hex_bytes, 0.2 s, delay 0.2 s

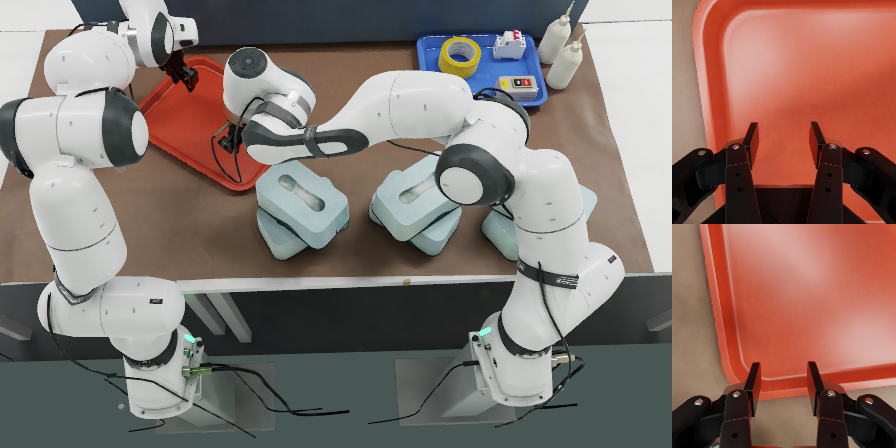R -229 1066 727, -21 96 15, 64 2 76, 41. L -409 1114 950, 4 100 9, 84 2 -55, 48. Camera 1175, 0 90 43, 100 0 0

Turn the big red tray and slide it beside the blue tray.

8977208A681D80C7B689A76F7037FB7FD7CC7E9742
